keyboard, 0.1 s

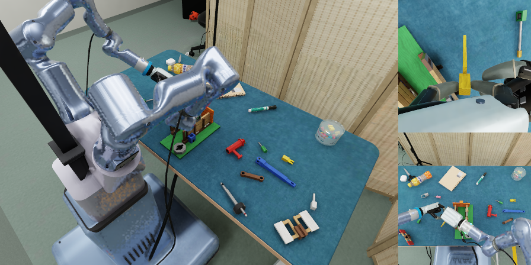R -122 630 770, -14 96 25, -30 -28 91, 15, tips -6 77 132, -4 116 138, -12 86 85, -30 85 81, -49 91 78. L -131 624 797, 21 42 -88, 84 39 38, 24, tips -8 71 134, -6 119 141, 5 86 86, 23 87 81, 41 93 79. Camera 780, 0 73 68, 100 0 0

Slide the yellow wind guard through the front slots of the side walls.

R> x15 L> z5
